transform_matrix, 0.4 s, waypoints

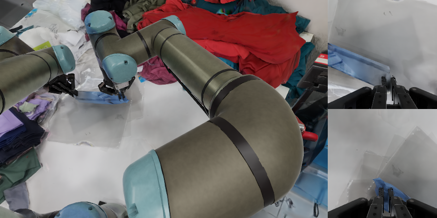R 427 381 91, -12 11 -99, -70 70 16, 9. L 399 576 89, 9 -17 -98, -46 87 -20, 9. Camera 76 0 756, 43 26 -86, 29 -95 -15
right matrix: -0.709 -0.696 -0.117 0.427 -0.705 0.700 0.114 0.381 0.003 0.163 -0.987 0.091; gripper: 0.009
left matrix: -0.885 -0.455 0.094 0.399 -0.465 0.868 -0.172 0.576 -0.003 -0.196 -0.981 0.089; gripper: 0.009

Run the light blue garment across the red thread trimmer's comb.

right matrix: -0.708 -0.696 -0.120 0.398 -0.706 0.699 0.112 0.398 0.006 0.164 -0.986 0.065; gripper: 0.000
left matrix: -0.886 -0.455 0.092 0.370 -0.464 0.869 -0.172 0.592 -0.002 -0.195 -0.981 0.065; gripper: 0.000
